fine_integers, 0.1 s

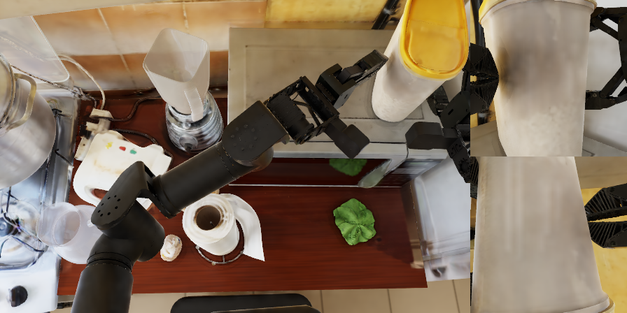R 598 -405 414, 98 5 -20, 20 -8 98, 78. L 601 -289 408, 56 -81 -14, -9 11 -99, 0. Camera 164 22 1084, 33 -1 -94, -3 -100 0
59779,-40516,41399,13988,13478,12010,7807,60072,-28853,40797,-6447,20228,-17572,0

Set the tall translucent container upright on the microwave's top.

59481,-40880,40966,13991,13738,12054,7674,59721,-28218,41037,-6244,20312,-17601,0
